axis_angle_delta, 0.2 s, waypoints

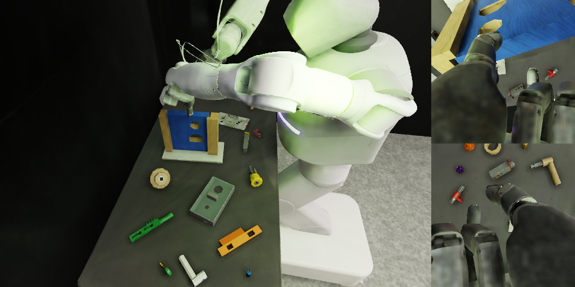R 430 -260 281, 7 -87 -49, -85 -31 43, 20, tips -48 -77 197, -46 -103 196, -29 -73 101, -9 -76 96, 11 -84 87. L 518 -26 238, 19 -1 -98, 34 -94 8, 56, tips -51 64 198, -50 130 198, -23 80 98, -2 81 92, 15 86 84. Camera 364 727 826, 4 -70 -72, -100 -5 0

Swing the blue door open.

right rotation: 0.07 -0.23 0.97 0.1; gripper: 2.0; index: 0.0 0.0 0.0
left position: 0.0 -0.1 -0.5; rotation: -0.37 0.50 0.78 0.1; gripper: 5.8; thumb: 0.0 0.0 0.0; index: 0.0 0.0 0.0
